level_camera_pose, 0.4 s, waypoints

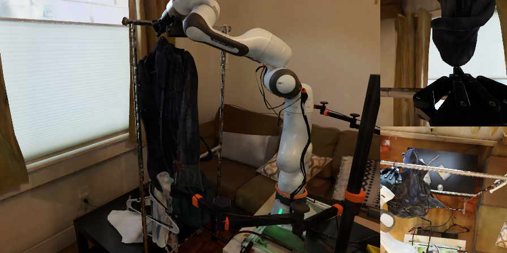R -147 -45 1246, -52 47 71, -81 -2 -58, 5. Camera 1098, 0 31 95, 100 0 0
R463489561448547571419498442005

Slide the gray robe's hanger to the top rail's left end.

R465490561449547572418500443000
